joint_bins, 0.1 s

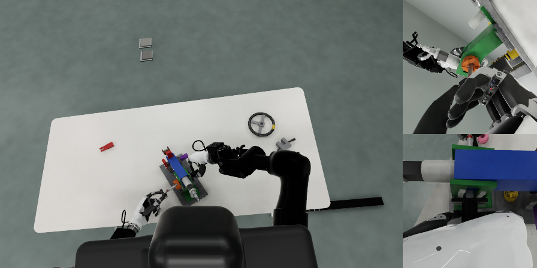R joints 86 -14 -20 81 -47 12 -13, 350 -4 104, -50 41 -77, 84 46 -30, 21, tips -36 124 220, -31 162 204, -40 120 159, -60 125 150, -80 130 142. L joints 10 43 -30 -112 25 28 -19, 271 132 100, 62 -75 22, 63 31 -71, 36, tips 36 118 224, 31 170 207, 41 123 159, 61 128 151, 82 135 145. Camera 22 -29 1224, 41 -1 -91, -6 -100 -2

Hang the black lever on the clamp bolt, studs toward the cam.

128 128 128 128 128 128 128 0 128 128 128 128 128 128 128 128 128 128 128 128 128 128 128 130 126 125 128 130 128 131 0 128 128 128 128 128 128 128 128 128 128 128 128 128 128 128
